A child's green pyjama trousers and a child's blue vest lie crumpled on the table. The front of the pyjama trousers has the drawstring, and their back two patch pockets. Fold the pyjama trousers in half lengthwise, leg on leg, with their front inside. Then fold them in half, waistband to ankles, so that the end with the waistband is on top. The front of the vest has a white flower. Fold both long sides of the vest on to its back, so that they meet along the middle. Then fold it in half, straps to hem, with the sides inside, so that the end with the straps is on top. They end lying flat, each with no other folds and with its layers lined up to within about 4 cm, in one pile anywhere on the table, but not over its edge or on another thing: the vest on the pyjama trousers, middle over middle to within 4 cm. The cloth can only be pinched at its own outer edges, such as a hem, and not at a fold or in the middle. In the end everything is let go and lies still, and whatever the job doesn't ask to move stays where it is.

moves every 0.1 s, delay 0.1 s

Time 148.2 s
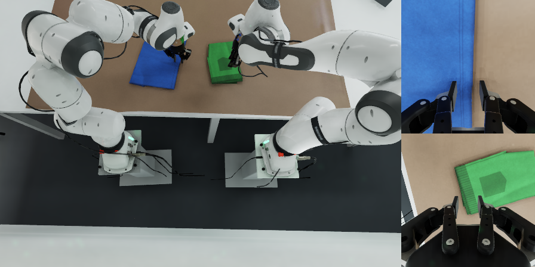C574 R536724397479598503513500599036e619619307 L474758420500600501598500481028e412625344

L499499498499500501479
L498499499499500501488
L499499499500500500488
L499499500500500500488
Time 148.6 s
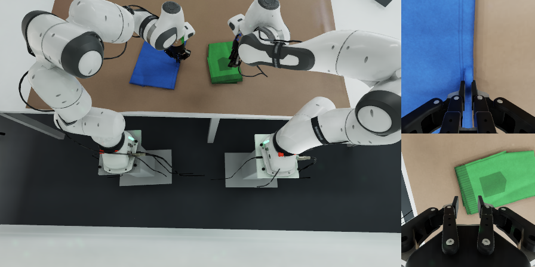C574 R536724397479598503513500599036e619619307 L474757420499600500598501481011e412625344

hold
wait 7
L494479501499500496490
L489458502498501493490
L484439503498501490490
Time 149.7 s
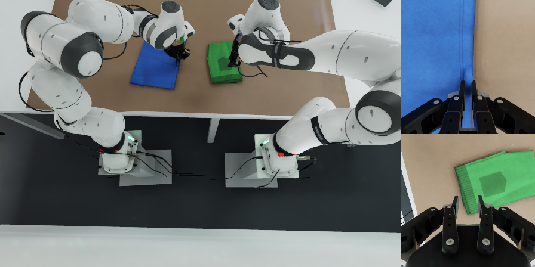C574 R536724397479598503513500599036e619619307 L474757420500600500598500481011e412625343

L479427504499502489490
L477424504500502488490
L478426503499502488490
L472433505499502487490
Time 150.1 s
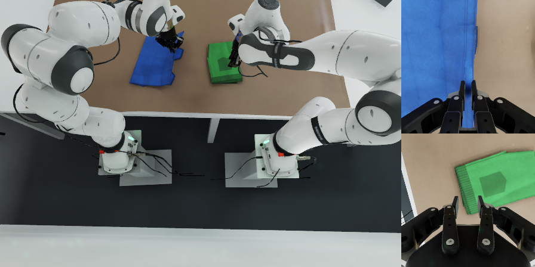C574 R536724397479598503513500599036e619619307 L467735421511599497598489481011e408621328

L467439508498502487490
L464452511498502488490
L465461512498502489490
L468468512498502490490
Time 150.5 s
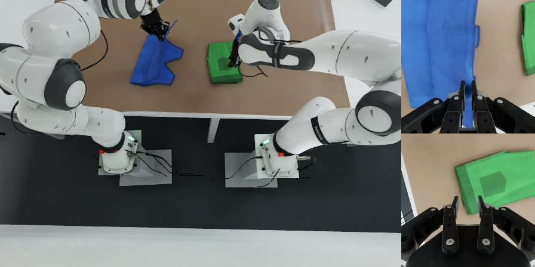C574 R536724397479598503513500599036e619619307 L456717423521598495596478481011e404620316

L471471512498502490490
L471472512499502490490
L471471512499502491490
L469473513499501491490
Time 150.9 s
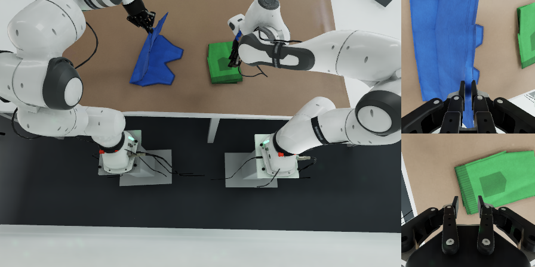C574 R536724397479598503513500599036e619619307 L445708425528596493594471480011e402620314

L468474513499501490490
L465479514499501490490
L463484515499502490490
L461490516499502490490
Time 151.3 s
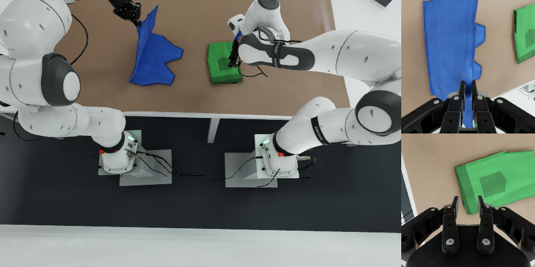C574 R536724397479598503513500599036e619619307 L434701427535593491591464481011e400620314

L461496518499502490490
L461501521499501491490
L461505524498501491490
L461506525498502491490
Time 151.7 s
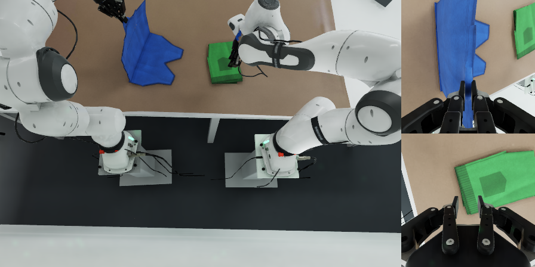C574 R536724397479598503513500599036e619619307 L420698428541591491588458480011e398620316

L460507526498502490490
L460509527498502490490
L459511527498501491490
L460516526499501492490
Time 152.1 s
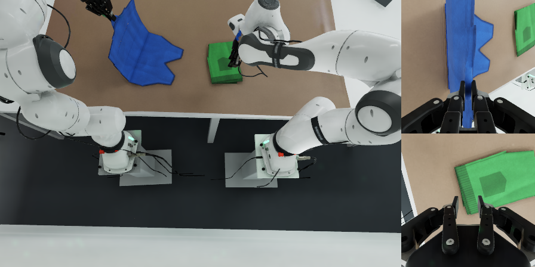C574 R536724397479598503513500599036e619619307 L407699431548587488585451481011e396620322

L461520526499502492490
L462525525499502492490
L463529525499502493490
L464532525499501493490
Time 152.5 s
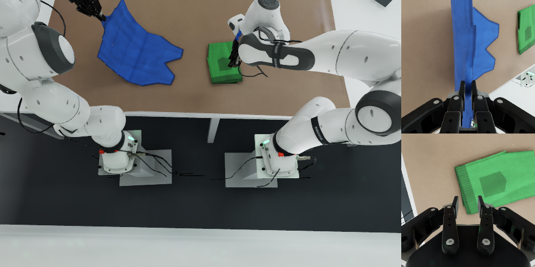C574 R536724397479598503513500599036e619619307 L395704434552584487582446481011e394621331

L464533524499501493490
L465534524500501493490
L464535523500501494490
L467538522500501494490
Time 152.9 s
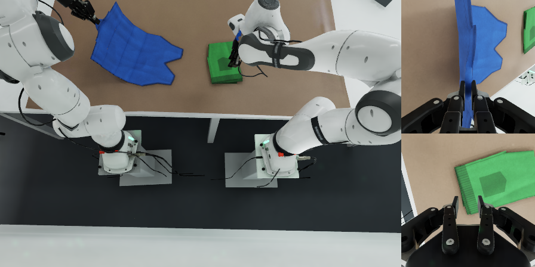C574 R536724397479598503513500599036e619619307 L385712437555582485580443481011e391623340

L469541521500501495490
L473545520500501495490
L476548520501501496490
L478550520501501497490
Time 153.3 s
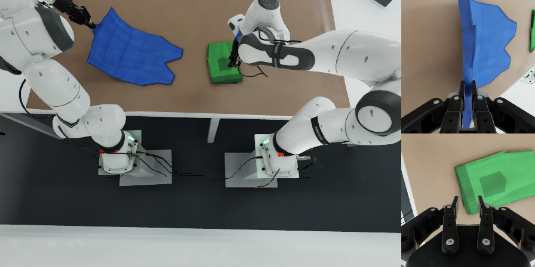C574 R536724397479598503513500599036e619619307 L377722439557580483578440481011e388627349

L479552520502501498490
L479553519502501498490
L479554519503501498490
L479554519503500498490
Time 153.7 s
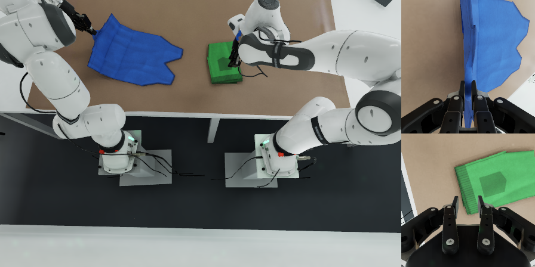C574 R536724397479598503513500599036e619619307 L372734440558580482577440480011e385631356

L478555518502500498490
L483542517502500498490
L488529515502500498490
L492518515503499498525
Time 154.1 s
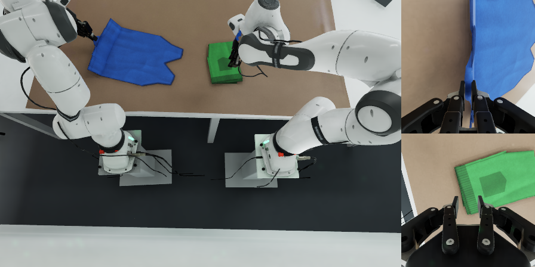C574 R536724397479598503513500599036e619619307 L368746441558579481577439480011e383636363

L494512514503499498525
L494510512503499498525
L495511511503499498517
L495512509502499499505
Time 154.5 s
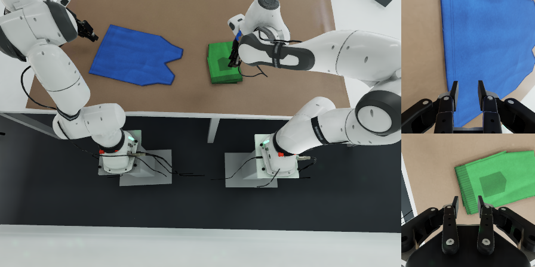C574 R536724397479598503513500599036e619619307 L367747443558579482577439480034e382637364

L497511507
L499507505
L501502503
L502499502
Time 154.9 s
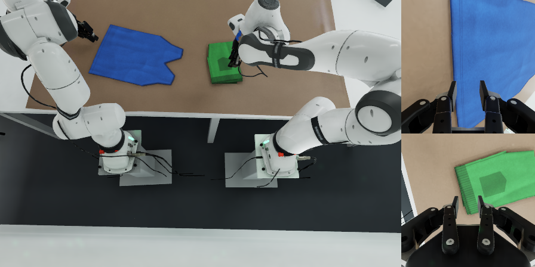C574 R536724397479598503513500599036e619619307 L366750445559579483576439480036e381639366

L501497500
L501497499
L500498498
L494489499
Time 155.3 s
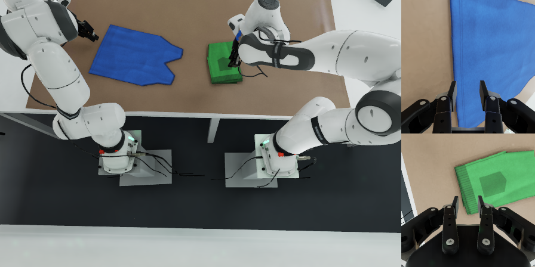C574 R536724397479598503513500599036e619619307 L366750446559579483576439479036e381639367

L488480501
L479467503
L472457504
L474451502500505504500
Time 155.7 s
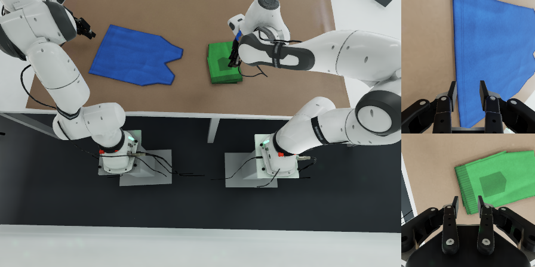C574 R536724397479598503513500599036e619619307 L363745447560579485576439478036e380639366

L479449499500510508500
L490459495501515513500
L499467492502518515500
L507476489503520516500
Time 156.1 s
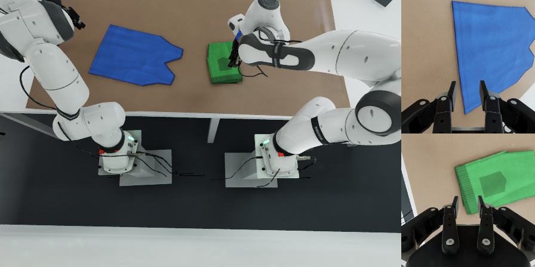C574 R536724397479598503513500599036e619619307 L356732450553583483578444470036e379638365

L510482488504521517500
L510487488506521517500
L511490486508520516500
L511491483509520515500
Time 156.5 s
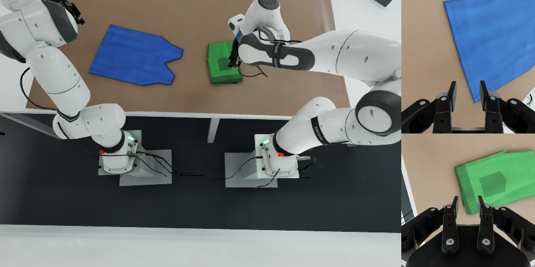C574 R536724397479598503513500599036e619619307 L358727451536591479577458452036e384634361

L510490481510520515500
L510490480510521515500
L511489480511521514500
L512489481511521513500
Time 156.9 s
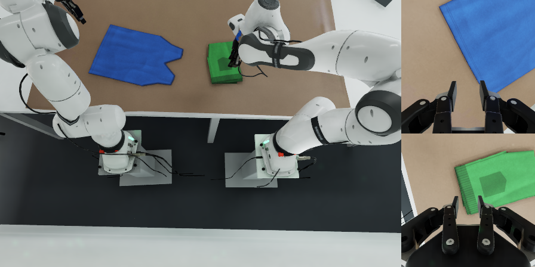C574 R536724397479598503513500599036e619619307 L360724450519597484571475434036e389629353

L512489481512521513500
L511490481513521512500
L511490481513521511500
L509493481509515508500
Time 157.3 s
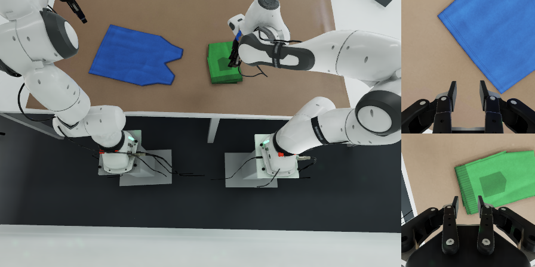C574 R536724397479598503513500599036e619619307 L363721450506600494558492419036e392624343

L506496482505509506500
L503499484502505504500
L501500488501504503500
L500501490501503503500
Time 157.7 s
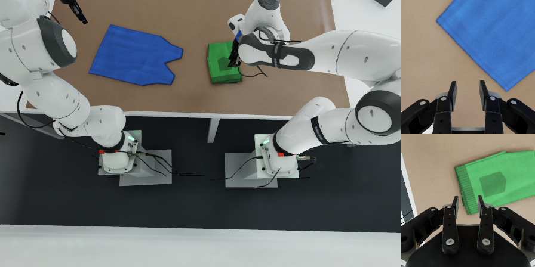C574 R536724397479598503513500599036e619619307 L365719448502600500552499414036e394622335

L500501491500503503500
L501500491
L501498493
L500498495
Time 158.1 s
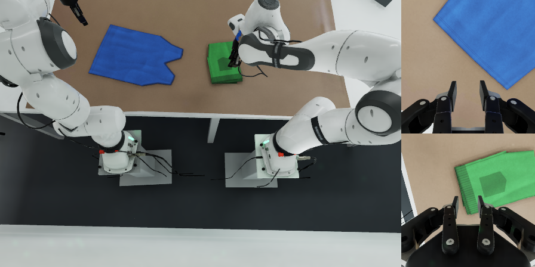C574 R536724397479598503513500599036e619619307 L365720446500600500549500413036e394622334

L499498497
L498500499
L499501501
L499501502
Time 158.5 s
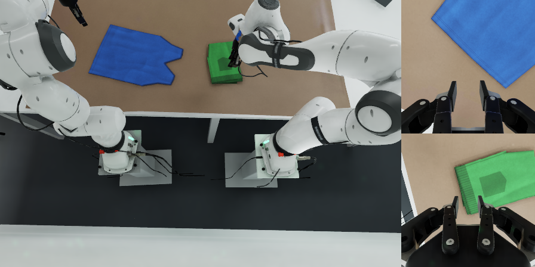C574 R536724397479598503513500599036e619619307 L365719445499600500549500413036e394621332

L500501502
L500501502
L500501502
L499501502
L499501502
L499501502
L511506507499504502500
L523511511498508504500
L534516515497512505500
L540520517497513506500
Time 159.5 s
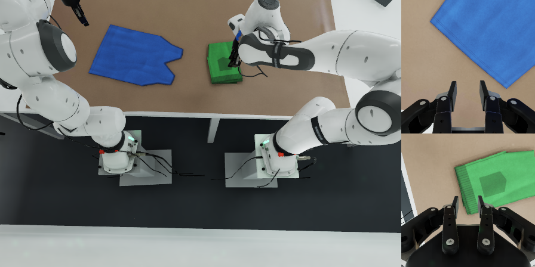C574 R536724397479598503513500599036e619619307 L368720446497600500545501411036e395621333

L540522517497513507500
L539522517497513507500
L538521517497513507500
L537520518497512507500
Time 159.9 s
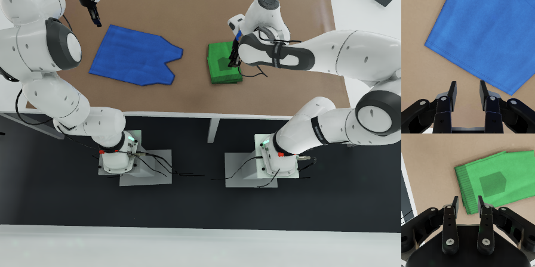C574 R536724397479598503513500599036e619619307 L381726450490599498530501405036e397622337

L537519519498512507500
L537518520498512507500
L537518521498512507500
L537519522498512508500
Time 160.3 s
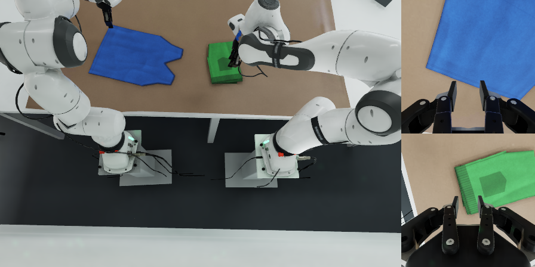C574 R536724397479598503513500599036e619619307 L393731453482598498515501401036e400624342

L538519523499512508500
L538519523499512508500
L539520523499512507500
L539520523499512507500
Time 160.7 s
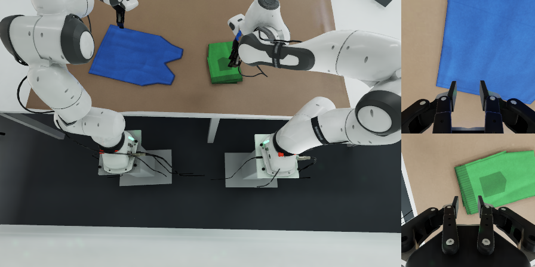C574 R536724397479598503513500599036e619619307 L404736457474597501500501400036e403626348

L538520523500512507500
L538520523500512507500
L535525522501511507500
L531527520501509506500
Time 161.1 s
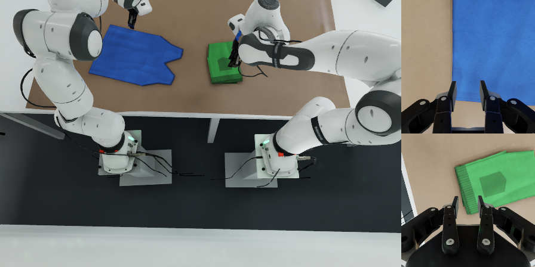C574 R536724397479598503513500599036e619619307 L416741462467594505485500401036e407629353

L521523517500506504500
L511524513500502502500
L502523512
L499522510
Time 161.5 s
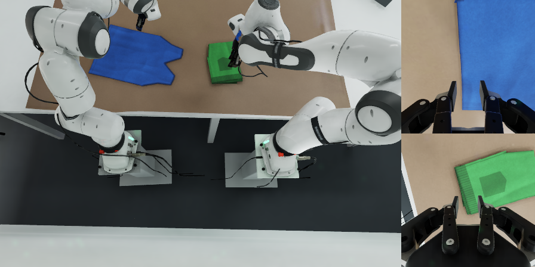C574 R536724397479598503513500599036e619619307 L423748464464593508477500403036e410632358

L497521509
L497517509500499500500
L496515508
L496513508
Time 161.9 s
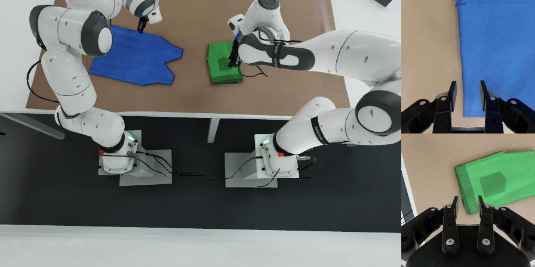C574 R536724397479598503513500599036e619619307 L423753465464593509476500403036e411634361

L495513507
L495513507
L495514507
L495512506
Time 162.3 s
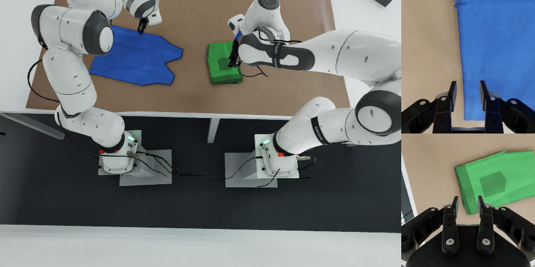C574 R536724397479598503513500599036e619619307 L422756466464593509475499403036e411635362

L496509506
L496507506
L497505506
L496504506
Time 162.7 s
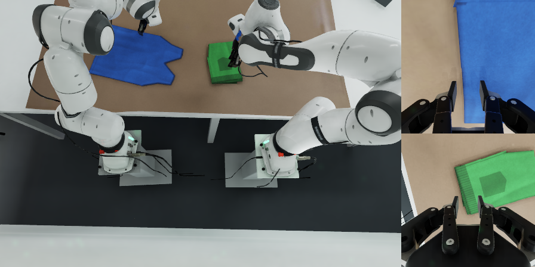C574 R536724397479598503513500599036e619619307 L422757466464593509475499403036e411635363

L496504506
L497504506
L499503505
L501502503
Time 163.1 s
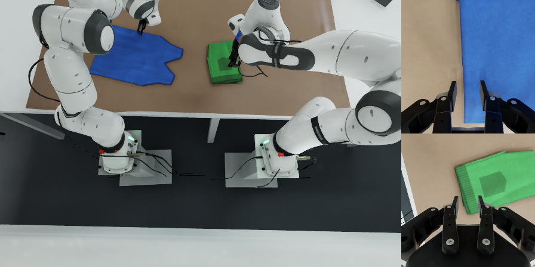C574 R536724397479598503513500599036e619619307 L421758466463593508477500403036e411636364

L502501501
L503500500
L502499499
L500498498
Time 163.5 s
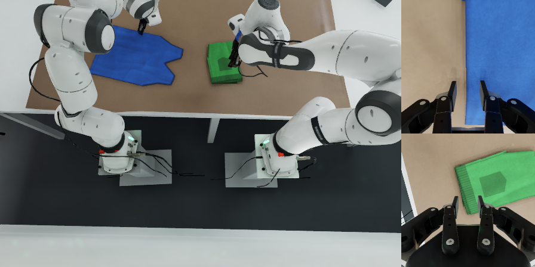C574 R536724397479598503513500599036e619619307 L421759467464593508478500403036e411636365

L499499498
L499499498
L499499498
L499499498
L499499498
L499499498
L499499498500500500463
L499499498500500500463
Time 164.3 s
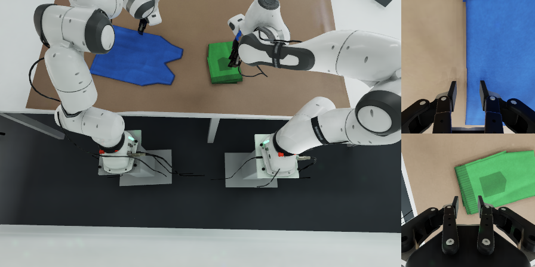C574 R536724397479598503513500599036e619619307 L421759468464593509477500403036e411636365

L499499498500500500464
L500499498500500500478
L500499498500500500488
L500499498500500500488
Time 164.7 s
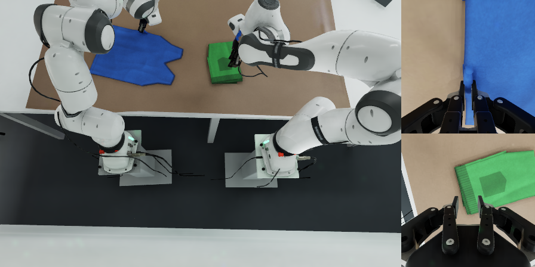C574 R536724397479598503513500599036e619619307 L421759468464593508478500403012e411636365

L500499498500500500488
L500499498
L500499498
L500499498
L500499498
L500499498
L499499498
L499498499
L500498499
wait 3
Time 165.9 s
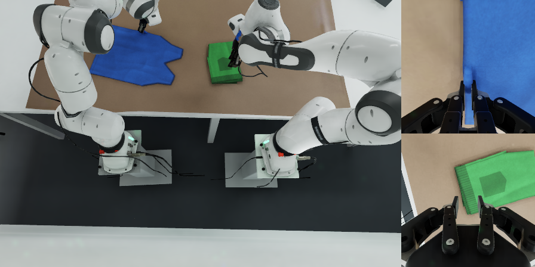C574 R536724397479598503513500599036e619619307 L421758467464593509477500403012e411636364

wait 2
L500485500508500499490
L500470500516500497490
L499456494523500495490
L496447485526500493490
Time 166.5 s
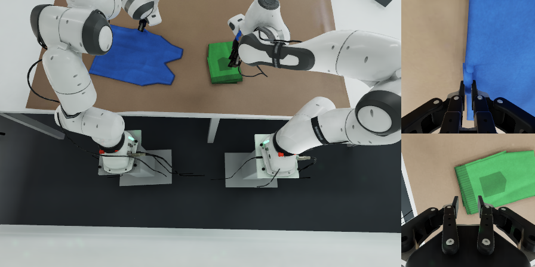C574 R536724397479598503513500599036e619619307 L422755469464592517478509403012e410633361

L492445471526501493490
L490446460526501492490
L490459452524501492490
L490471448521501492490
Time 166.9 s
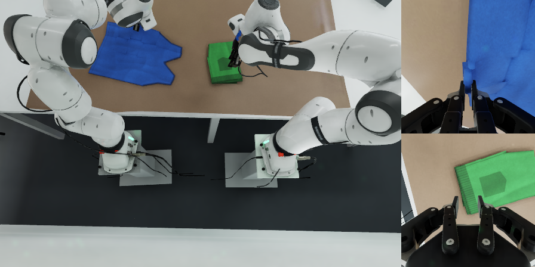C574 R536724397479598503513500599036e619619307 L420739463469585542478537409012e405624343

L490486447519501493490
L489495450518500493490
L489506454516500493490
L490513458514500494490
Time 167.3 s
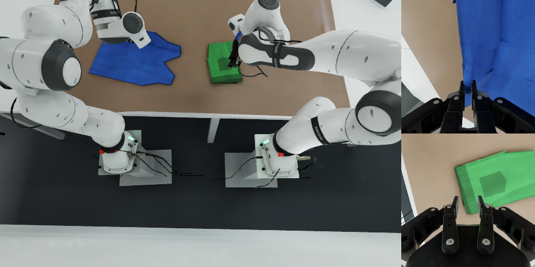C574 R536724397479598503513500599036e619619307 L417735448474576560480556420012e400620325

L492521465512500495490
L494526471510500496490
L497531480507500496490
L497535488505499498490
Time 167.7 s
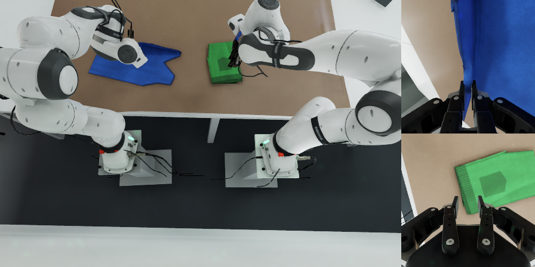C574 R536724397479598503513500599036e619619307 L414743435478569569482567428012e399620319

L499525498503499499490
L503517505
L505510510500500500525
L505505511500500500525
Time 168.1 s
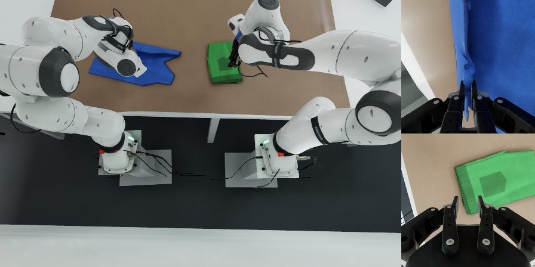C574 R536724397479598503513500599036e619619307 L412750431478567571484569430012e399620321

L506503512501500500525
L506502512501500500517
L506503511500501500505
L504504509
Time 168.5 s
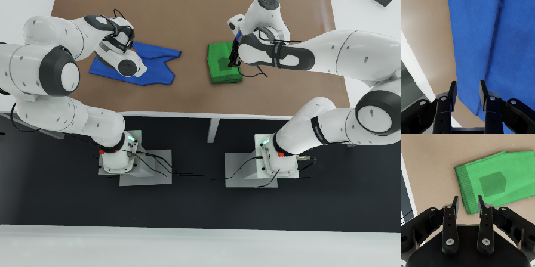C574 R536724397479598503513500599036e619619307 L412750432478566572484570430036e399620322

L501504506
L499502503
hold
L498498499
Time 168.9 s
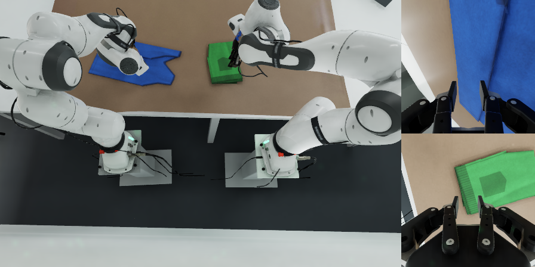C574 R536724397479598503513500599036e619619307 L413752434478567571483569430036e400620325

L499497498
L500497498
L503490490
L505483482
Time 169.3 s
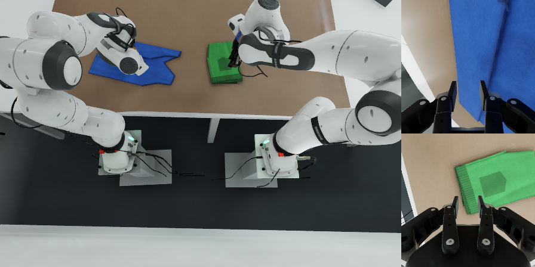C574 R536724397479598503513500599036e619619307 L413752434478567571484569430036e400620325

L507471471494500501500
L508460461489500503500
L504453466483501505500
L498450472480501506500e483506421
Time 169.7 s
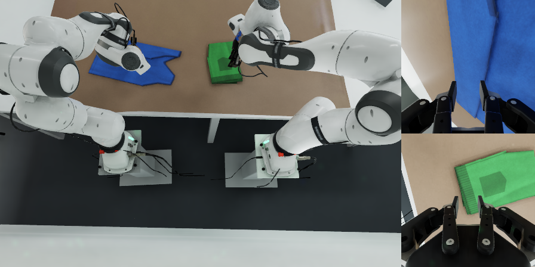C574 R536724397479598503513500599036e619619307 L417748430477573565484563424036e399620319

L491453474476502505500e474508433
L488458474472503505500e468509449
L483463468469504502500e459511456
L481466462467506498500e455513462
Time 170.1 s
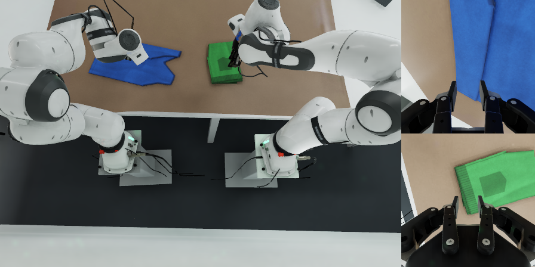C574 R536724397479598503513500599036e619619307 L414736427472582550482547414036e394621305

L477470459471507493500e453516460
L474475458477507489500
L472480457482506487500
L473484456485505486500
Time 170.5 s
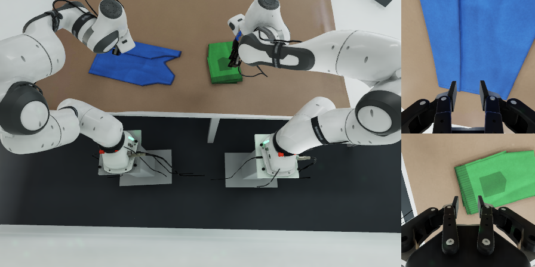C574 R536724397479598503513500599036e619619307 L406729418476594525479520404036e383624297

L485487466490504488500
L489487468491504488500
L491489470492504489500
L491489470491504489500
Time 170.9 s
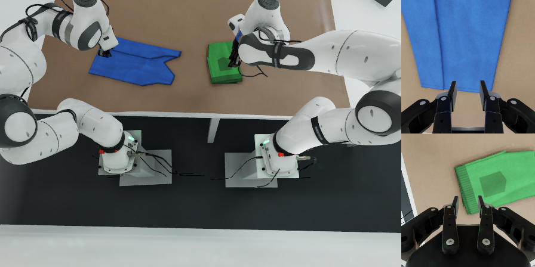C574 R536724397479598503513500599036e619619307 L397726410485598514479511403036e376628290

L496490478494504491500
L498489480495503491500
L500490482496503492500
L500490482496503492500
